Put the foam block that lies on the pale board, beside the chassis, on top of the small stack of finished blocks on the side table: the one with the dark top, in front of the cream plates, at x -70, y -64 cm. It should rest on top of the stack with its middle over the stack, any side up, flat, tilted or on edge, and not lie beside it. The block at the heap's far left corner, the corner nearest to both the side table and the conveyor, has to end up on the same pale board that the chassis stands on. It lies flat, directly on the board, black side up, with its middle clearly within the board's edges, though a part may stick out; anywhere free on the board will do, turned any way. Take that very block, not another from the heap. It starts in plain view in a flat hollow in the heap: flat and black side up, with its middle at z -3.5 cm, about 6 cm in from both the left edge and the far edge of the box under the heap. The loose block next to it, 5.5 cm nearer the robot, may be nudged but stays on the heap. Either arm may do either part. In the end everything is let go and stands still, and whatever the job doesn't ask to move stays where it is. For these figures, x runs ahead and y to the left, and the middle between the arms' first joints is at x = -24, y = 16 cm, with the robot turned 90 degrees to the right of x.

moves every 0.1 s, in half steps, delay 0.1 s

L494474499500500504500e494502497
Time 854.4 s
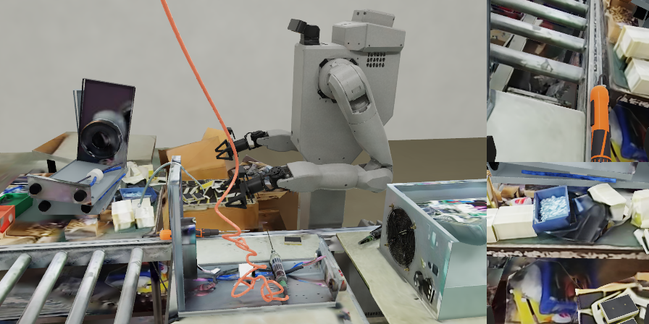C520 R469671744406532489488499599089e628666756 L483672622406533490479471593089e636665663

R502508498 L482410498497502514500e481510492
R502508498 L470326499491504527500e461518488
R502508498 L472262499488504539500e441524484
R502506500 L488252503488502543500e438524481
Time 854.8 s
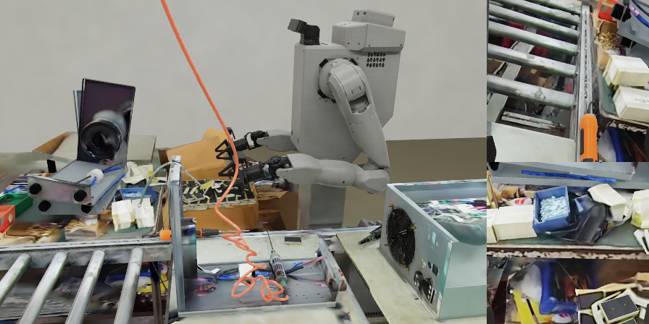C520 R469671744406532489488499599089e628666756 L480650621403522489483471594089e631667662

L507292507490502535500e448518482
L511368507494502521500e465512486
L506448505497502508500e485506492
hold
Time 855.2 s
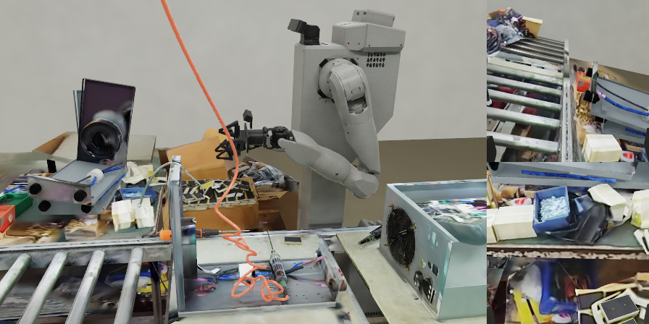C520 R469671744406532489488499599089e628666756 L480613622401499490491474596089e621670660

L500510504
L500508504
L500508502
L500508500
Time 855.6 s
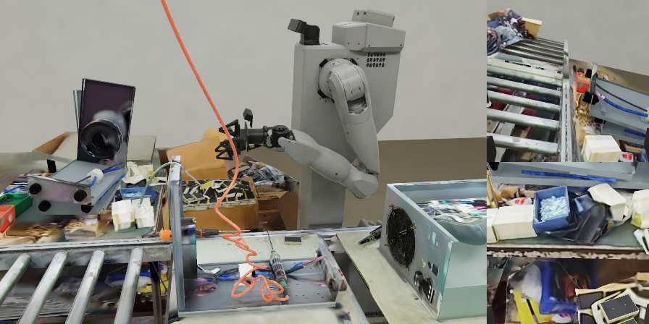C520 R469671744406532489488499599089e628666756 L480612622401499490491474596089e621670660

L500506502
hold
hold
hold
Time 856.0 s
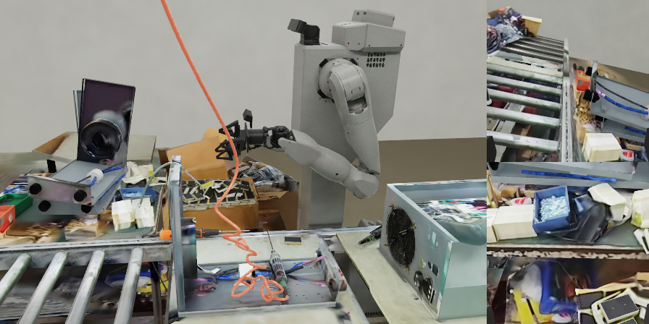C520 R469671745406532489488499599089e628666757 L480613622400499490491475596089e621670659

R498502500e498502502
R492514499502496496500e490504503
R482528498505492494500e477510506
R470542499507490491500e463514512
R461550506511490489500e450518517
R455560509511486487500e442520520
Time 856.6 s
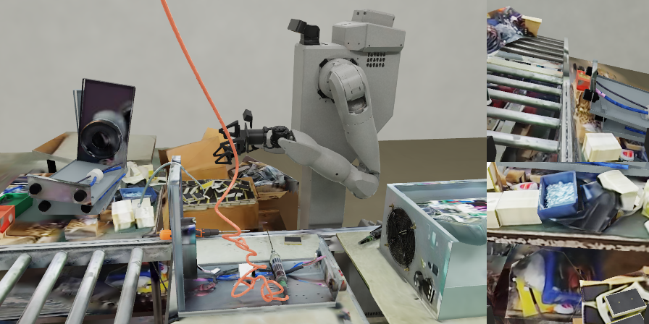C520 R466678743409538485482497598089e624667758 L480613622400500490491475596089e621670659

R450568513512484485500e433520521
R447572523512486481500e425520522
R445572526512486479500e419518524
R442570534512486479500e415516525
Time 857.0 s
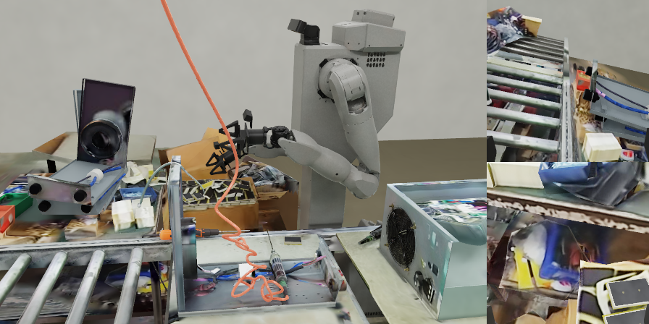C520 R458694745417550478470493595089e612671761 L480613622400500490491475596089e621670659

R441568542510488477500e413512525
R445564549510490477500e413510525
R446558551508492477500e415506525
R450550553506494477500e417502524
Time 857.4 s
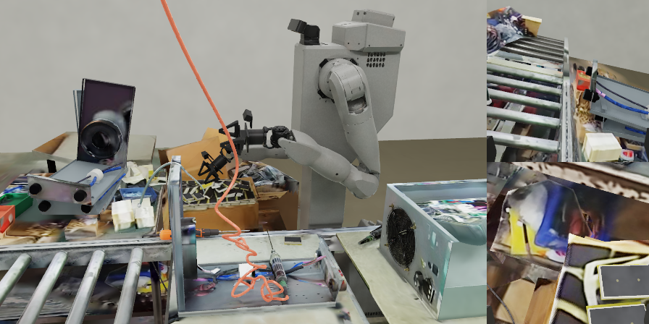C520 R449709753429566475460492592089e596673766 L480613622400500490491475596089e621670659

R454542556504496478500e421498522
R458532554504498480500e427496523
R465526551504498482500e436494519
R469520545502500484500e444494516
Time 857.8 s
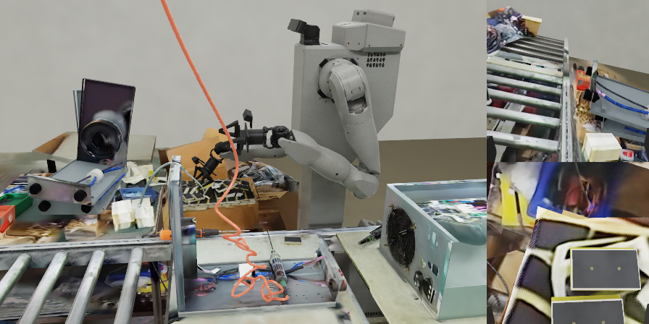C520 R442719762441577474456497590089e582673770 L480613622400500490491475596089e621670659

R474512538501500488500e454494513
R481506528501500490500e465494512
R486502517e479496508
R493500509e490498503
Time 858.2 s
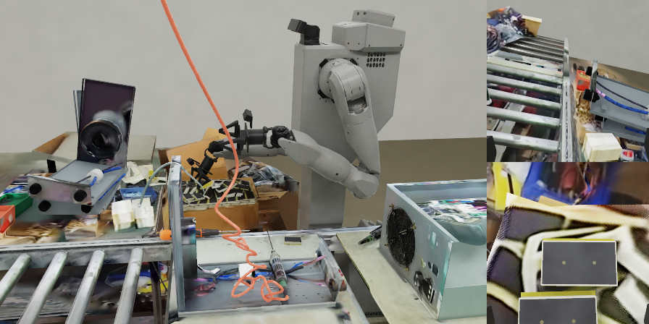C520 R438722768448582475456500590089e575672772 L480613622400500490491475596089e621670659

R496498504
R498498502
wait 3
R484516496
R473530493
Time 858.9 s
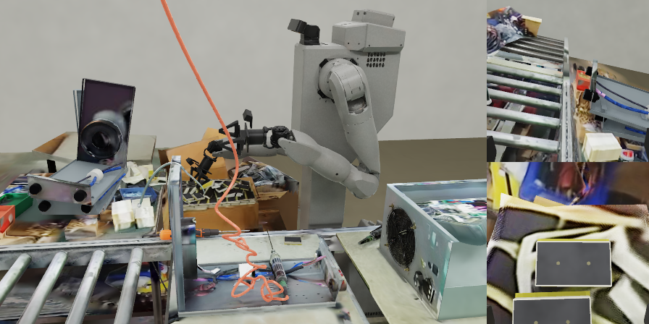C520 R437722769449582475456500590089e573672772 L480613622400500490491475596089e621670659

R469532491
R473524485
R483514486
R489512491e486502478
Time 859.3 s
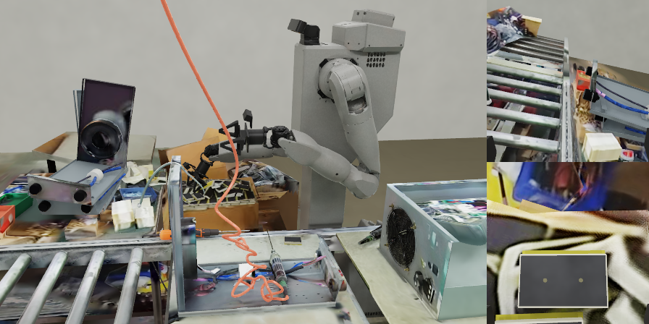C520 R433728769449582475457500590089e568671770 L480613622400500490491475596089e621670659

R493514493e490502477
R491516487
R493514489
R491512493
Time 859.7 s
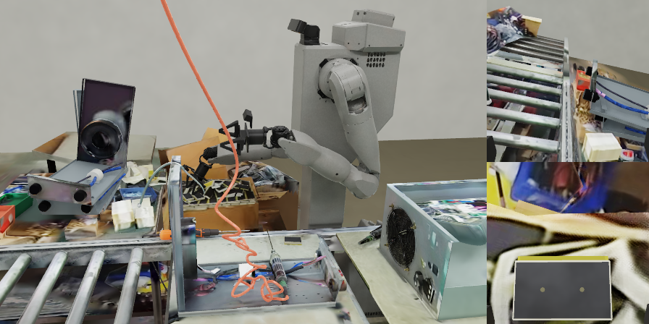C520 R432731768449583476457500590089e566671767 L480613622400500490491475596089e621670659

R490510495
R493510493
R495506493
R497502494
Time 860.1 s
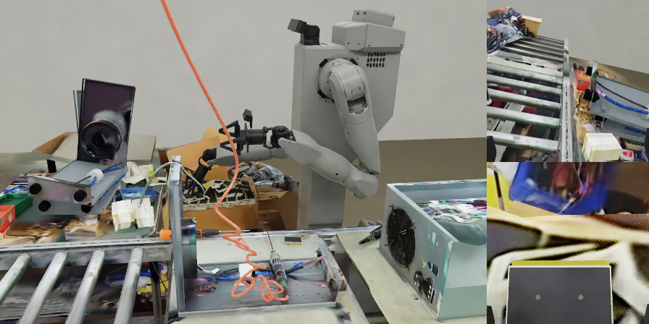C520 R431733768449583476457500590089e565671766 L480613622400500490491475596089e621670659

R497498494
R496498496
R496498496
R498498496
hold
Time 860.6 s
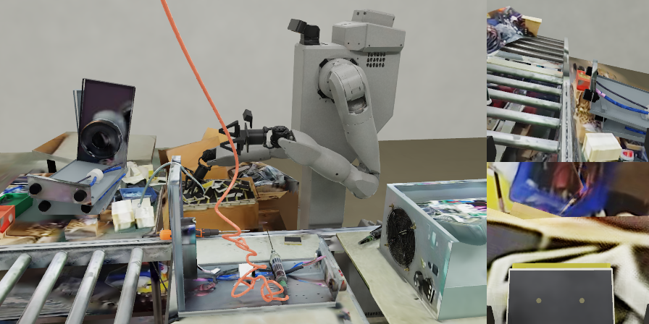C520 R430734768449582476457500590089e565671766 L480613622400500490491475596089e621670659

hold
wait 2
R497504492
R491506485
R493512485
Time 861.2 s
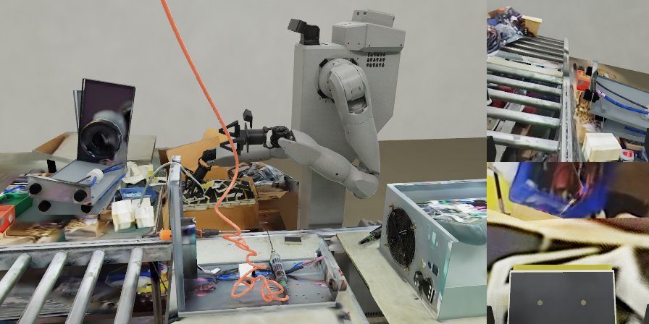C520 R430734767449582476457500590089e564671766 L480613622400500490491475596089e621670659

R495514489
R498516500
R498516500
R498508500500502500495
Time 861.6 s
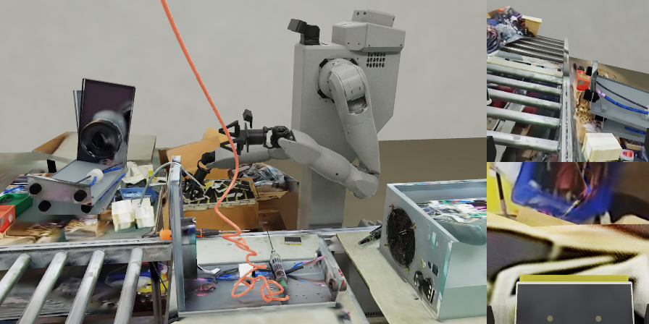C520 R429737765449582475457500590089e563671764 L480613622400500490491475596089e621670659

R498500500500502500495
R498498500498500500490
R500498502500500500490
R498498502500500500490
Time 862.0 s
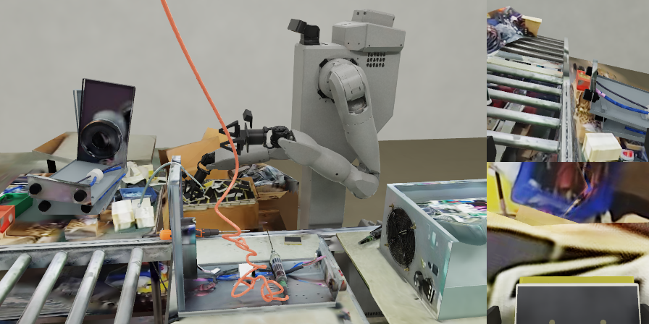C520 R429738765449582475457500590078e563671763 L480613622400500490491475596089e621670659

R500498502500500500490
R500500504500500500490
R500500502500500500490
R500500500500500500490
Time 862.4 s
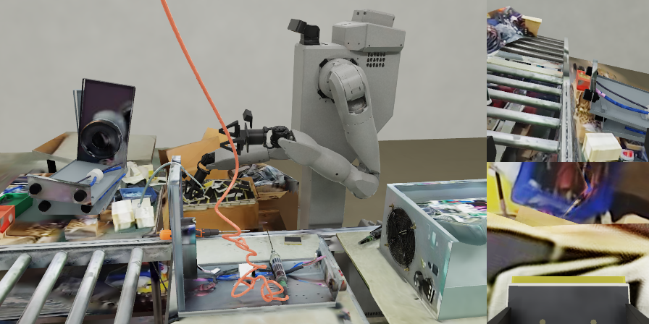C520 R429738765449582475457500590064e563671763 L480613622400500490491475596089e621670659

R500498500500500500495
R500500500500500500495
R502484502500500500495
R504466502500500500505
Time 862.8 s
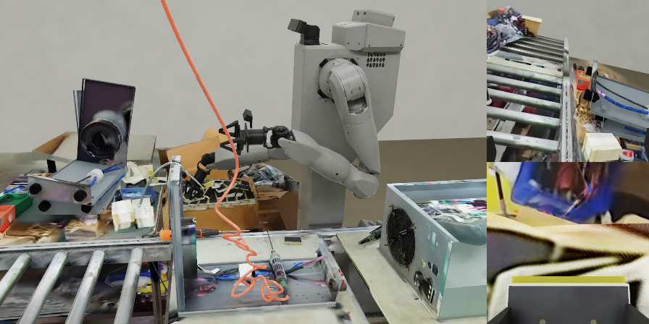C520 R429738764449582475457500590063e563671764 L480613622400500490491475596089e621670659

R507440507
R511426513
R514416520e523502514
R515412526e520500516
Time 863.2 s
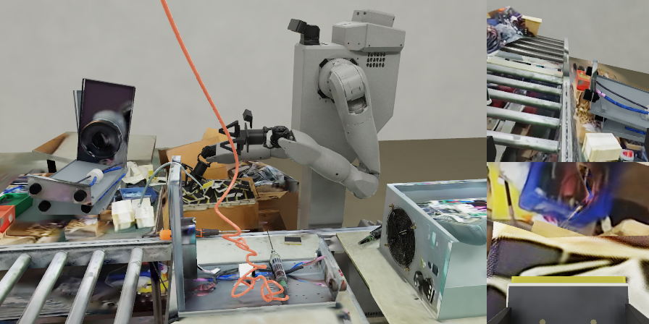C520 R430725765449582474456501590063e565671766 L480613622400500490491475596089e621670659

R509446515
R504482504
R506506501
R506508499
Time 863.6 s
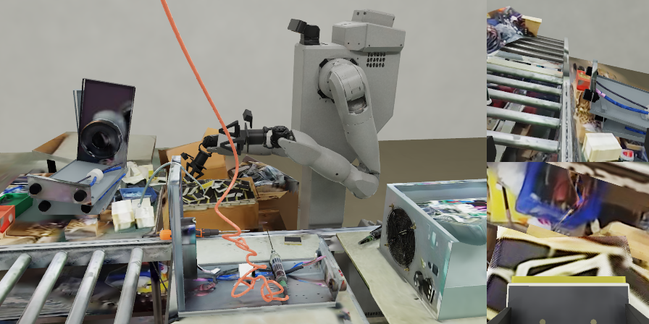C520 R431715769448582476457499590064e567671768 L480613622400500490491475596089e621670659

R504504500
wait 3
R497498494e498500500
R493494475500496502500e494500499
R484486444498492504500e490498497
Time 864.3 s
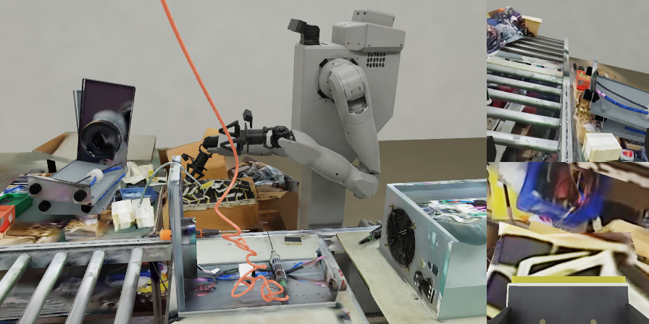C520 R432716767448582475457500590064e567672768 L480613622400500490491475596089e621670659

R476478417497488506500e483498494
R471468394495484506500e475496491
R471462376495482508500e471496491
R472454358495480510500e467494493
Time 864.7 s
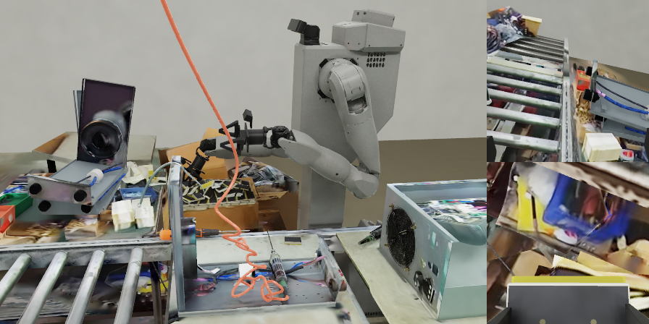C520 R429714748450580468448501586064e565671766 L480613622400500490491475596089e621670659

R482454341497478510500e467494491
R493454332497476508500e463492490
R506454326495472508500e461492490
R518456323495472508500e461490492
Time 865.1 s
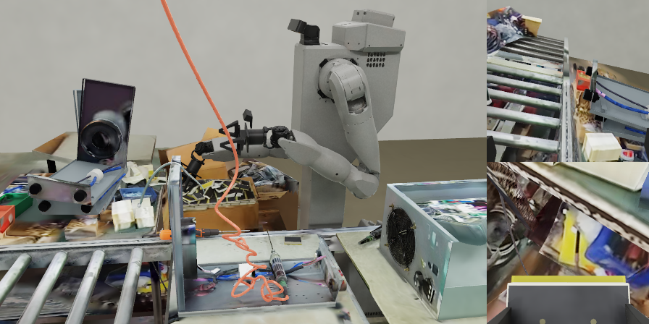C520 R428707714452577457434501575064e559670764 L480613622400500490491475596089e621670659

R532460326497472506500e461490492
R550466328500470504500e460488494
R563470338500470504500e462488494
R576478349502470504500e464488496
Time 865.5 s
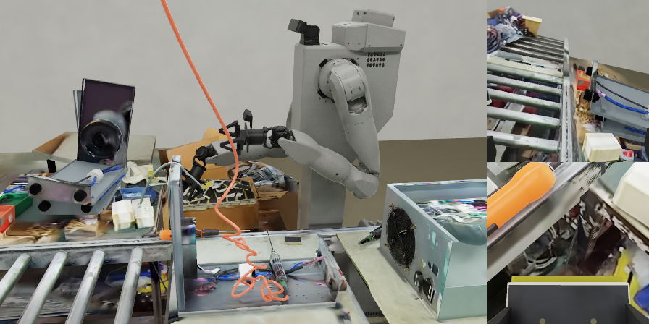C520 R439701676461575446419501559064e553669762 L480613622400500490491475596089e621670659

R588488364504472502500e466488498
R597498377504472500500e466486500
R601504396504474500500e468486501
R599510416506476501500e468486503
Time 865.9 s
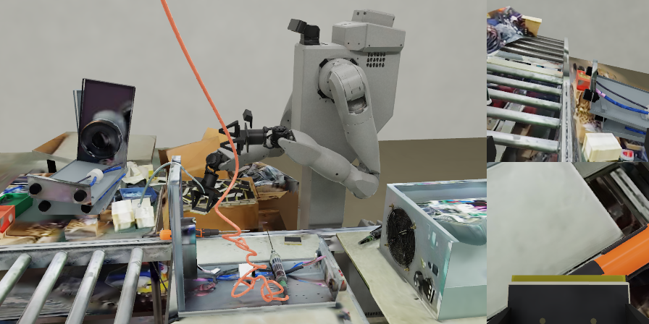C520 R460701647474575440409500541064e547667761 L480613622400500490491475596089e621670659

R598516432508476499500e470486503
R592520447508478499500e472488503
R585520461508482501500e474488503
R575520474508484501500e477488506
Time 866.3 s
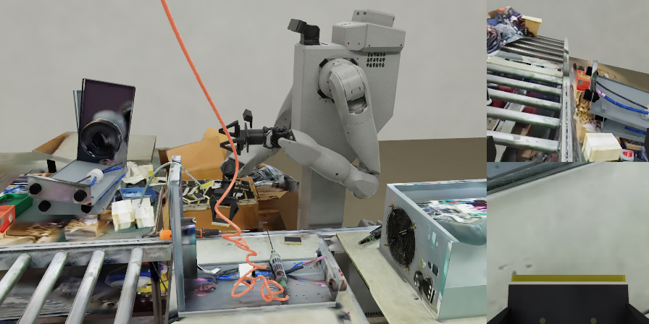C520 R483706632485579440403500524064e542665761 L480613622400500490491475596089e621670659

R564522485508486499500e479490504
R549518491506490501500e483492504
R530512497506492501500e487494505
R512504499e490494503
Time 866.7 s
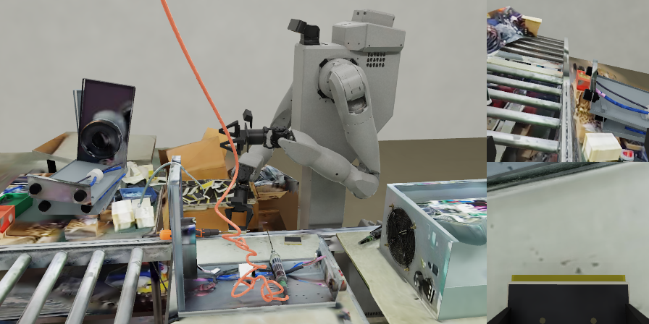C520 R498711628492582443401501515064e539663761 L480613622400500490491475596089e621670659

Re494496503
R494496501
R494498503
R496500502
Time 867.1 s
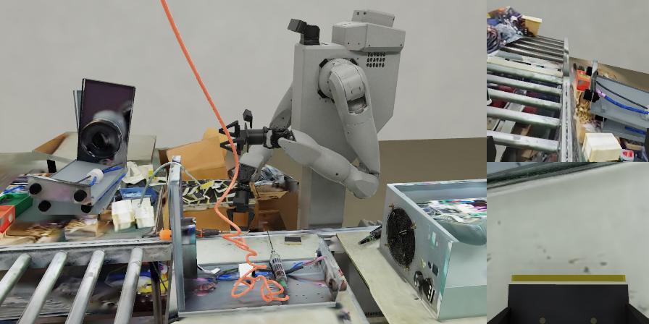C520 R498711628493582444401500513064e538663761 L480613622400500490491475596089e621670659

R496500502
R496498502
R496498502
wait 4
R500518496
R499534492
R497548486
R502556480
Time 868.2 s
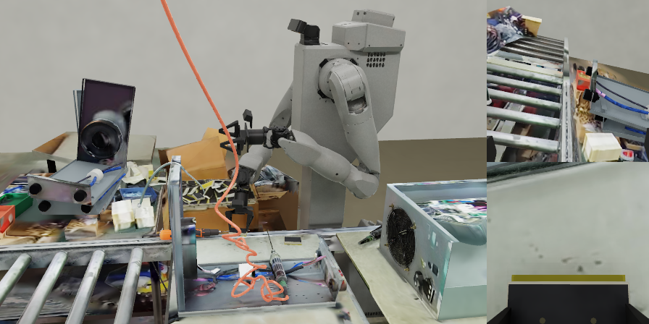C520 R497715628492583444401500514064e538663760 L480613622400500490491475596089e621670659

R506548479
R508540481e494498481
R505532488e491496489
R501522492
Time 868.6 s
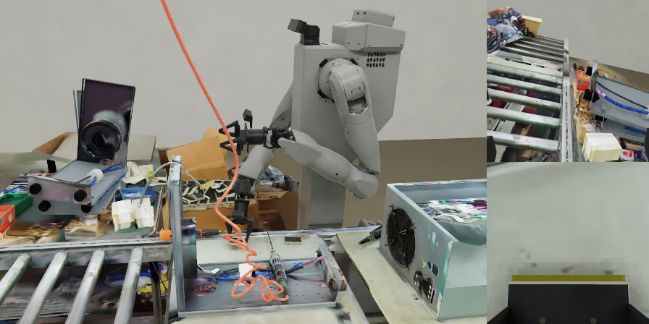C520 R498725626493583445401500514064e538663757 L480613622400500490491475596089e621670659

R491504493498500502517
R495498493498500502517
R501496494498500500512
R501496494
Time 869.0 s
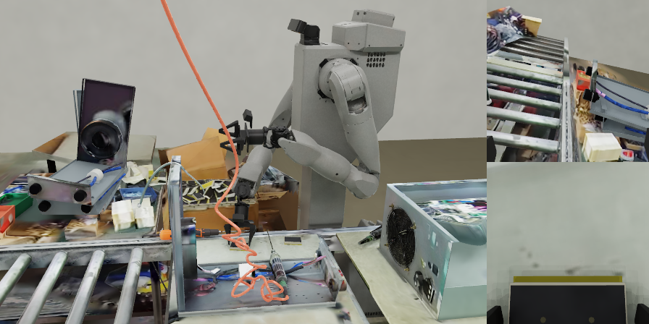C520 R498727625493583444401500514079e538663757 L480613622400500490491475596089e621670659

R503498494
R503498494
R503498494
R502482498500500500511
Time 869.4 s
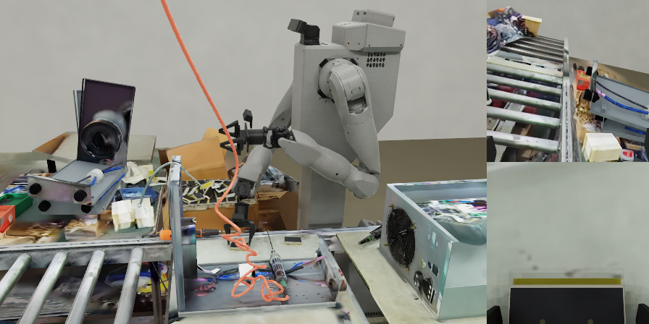C520 R498726625493583444401500514080e538663756 L480613622400500490491475596089e621670659

R502468504500500500511
R509446511500500500506
R514434520
R519428528e483486545
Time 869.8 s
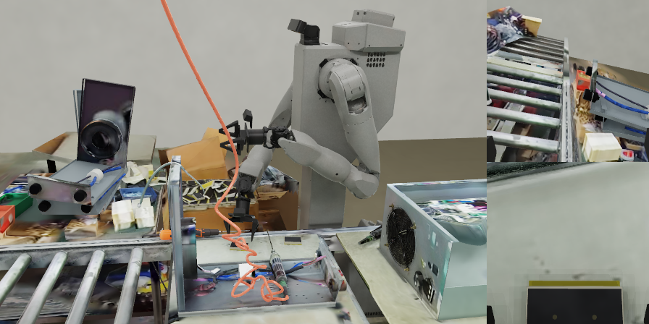C520 R499718625493582444401500513089e537662758 L480613622400500490491475596089e621670659

R525424533e483484548
R513454526
R499484512
R495506508
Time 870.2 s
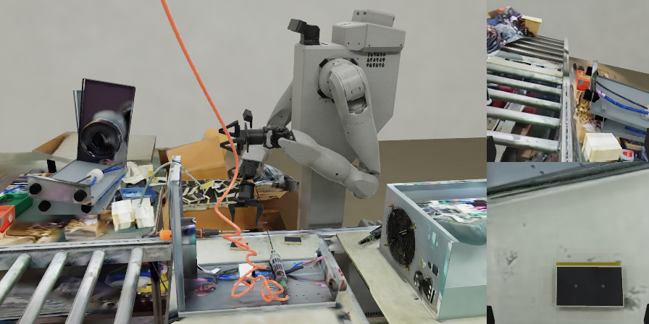C520 R503705628493582443401500513089e535661764 L480613622400500490491475596089e621670659

R500506504
R500504504
R502504504
R500504504
R500504502
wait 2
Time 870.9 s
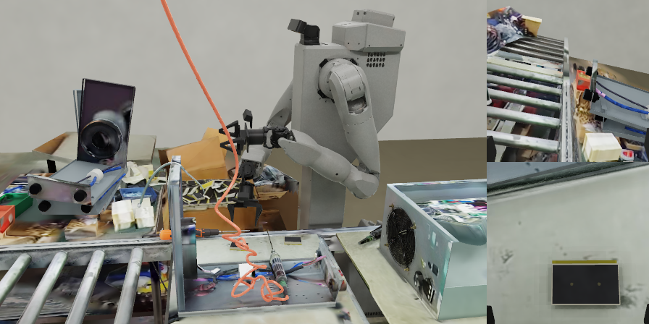C520 R503706629493582444401500514089e535661765 L480613622400500490491475596089e621670659

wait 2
R512502503500498502500e501500508
R545508511498494504500e503498524
R590518521495488506500e507494547
R631520536491486505500e511490566
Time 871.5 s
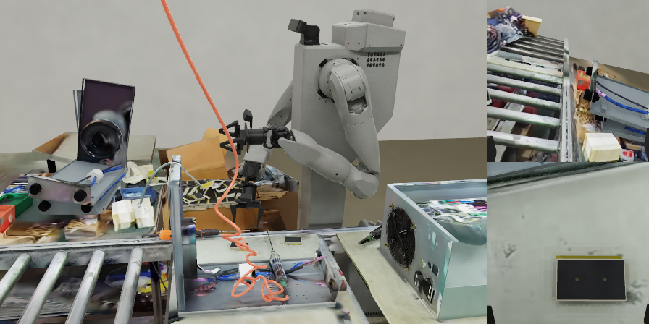C520 R507708630491582443401497512089e535660768 L480613622400500490491475596089e621670659

R652520550492486503500e514486578
R654514562492488497500e514484580
R640506565492492495500e514482574
R611498558492496495500e512482562
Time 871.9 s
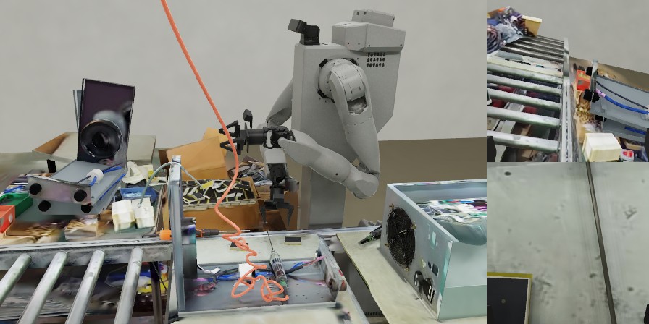C520 R539713640497579438400497502089e538658781 L480613622400500490491475596089e621670659

R565494537494498495500e506486539
R520494516e500494516
R494492499
R492494495
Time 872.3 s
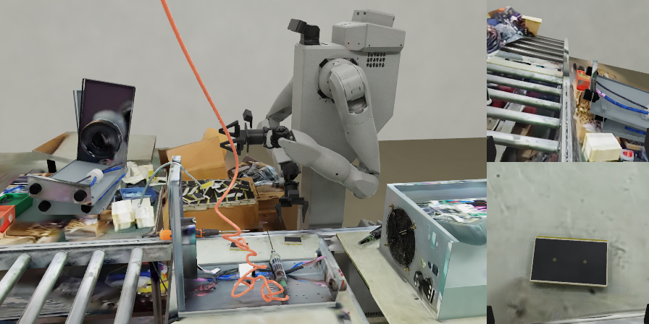C520 R553713647501577436400501500089e540656789 L480613622400500490491475596089e621670659

R496496496
R498496496
R498496496
R498496496
R498496498
hold
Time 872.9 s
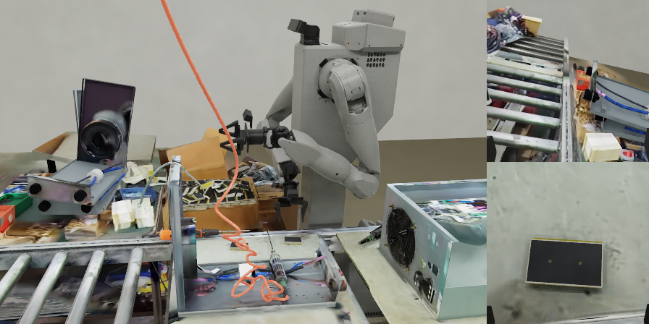C520 R552712647500577436400500500089e540656789 L480613622400500490491475596089e621670659

hold
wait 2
R502518482
R503532468
R508534463
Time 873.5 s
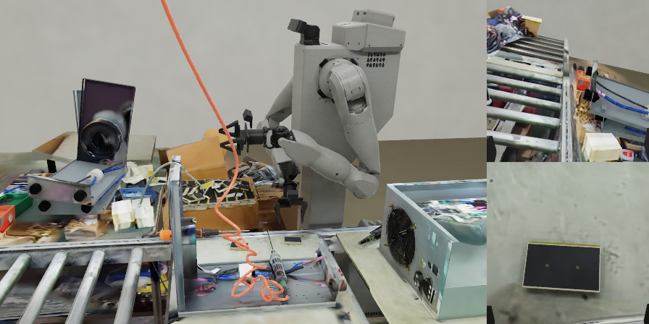C520 R551714645499577436400500501089e540657787 L480613622400500490491475596089e621670659

R511526469e529526471
R510518481e534522483
R515520491
R513524495
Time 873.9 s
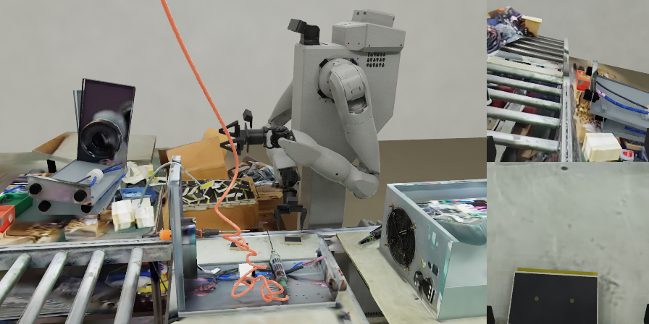C520 R551717639499576435400499501089e543660782 L480613622400500490491475596089e621670659

R505520494
R505516492
R505514492e521512494
R507518495e527512495
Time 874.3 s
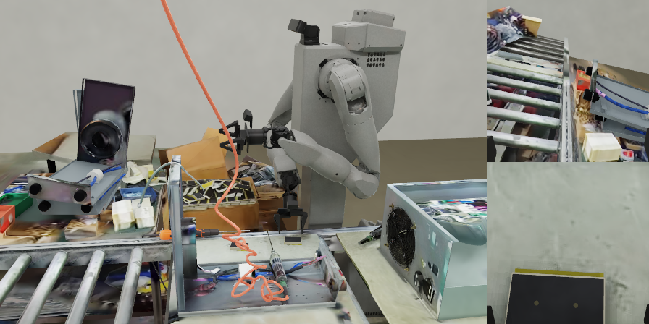C520 R551721638499576435400499501089e544661780 L480613622400500490491475596089e621670659

R512520497
R510512499
R506504499
R506502501
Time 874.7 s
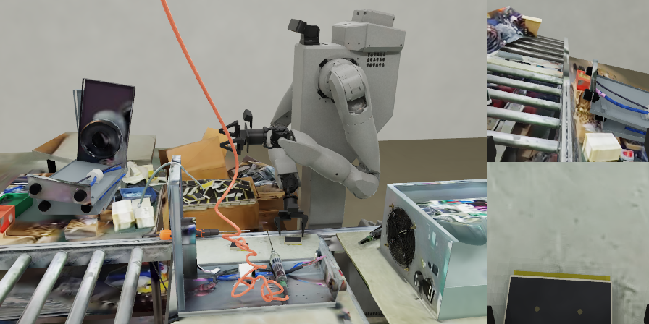C520 R551723637499576436400500501089e547663779 L480613622400500490491475596089e621670659

R506502501
hold
R504508496
R509514491
R509520495
R510522499e523510496
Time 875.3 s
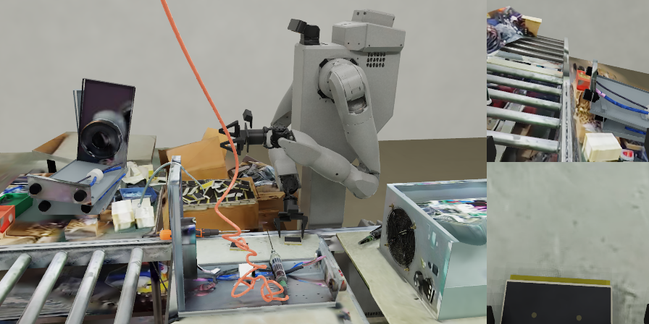C520 R551725636499576435400500501089e547663778 L480613622400500490491475596089e621670659

R504520500e524510498
R506520501
R506510499500502500495
R502504500500502500495
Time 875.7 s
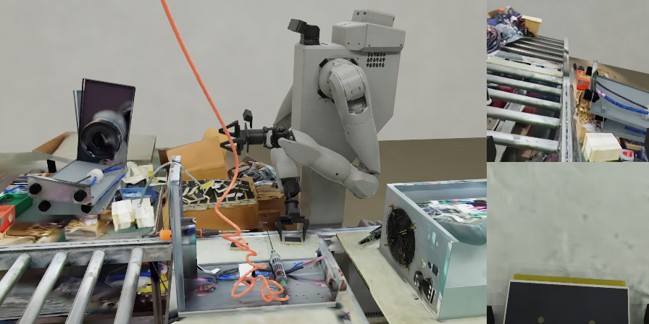C520 R553728636500576435400500501089e550665778 L480613622400500490491475596089e621670659

R502504502502500500490
R502504502502500500490
R500502502500500500490
R500502502500500500490
